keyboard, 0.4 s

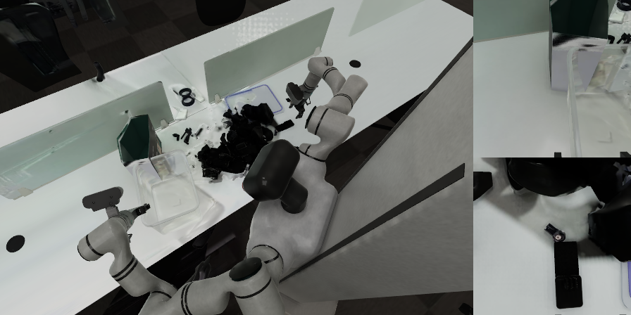R 295 1014 864, -13 99 9, -41 -14 90, 64. L -344 846 286, -15 85 51, 94 -3 33, 64. Camera 1115, 0 86 50, 100 0 0

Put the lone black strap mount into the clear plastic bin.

R> a11 f17 s10 k1
